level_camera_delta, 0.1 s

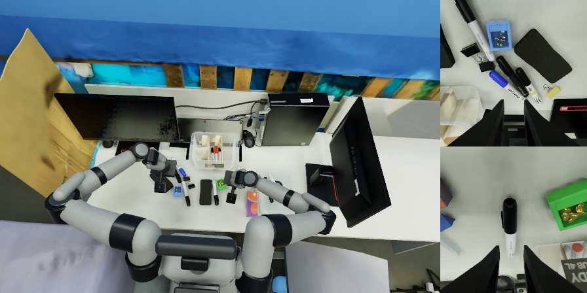R 95 1135 513, 8 94 34, -97 0 22, 23. L -217 1027 498, 2 99 14, -100 1 7, 19. Camera 1202, 2 85 53, 100 -2 0

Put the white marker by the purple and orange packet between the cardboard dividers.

R502519501500501500499 L500500500500500500499
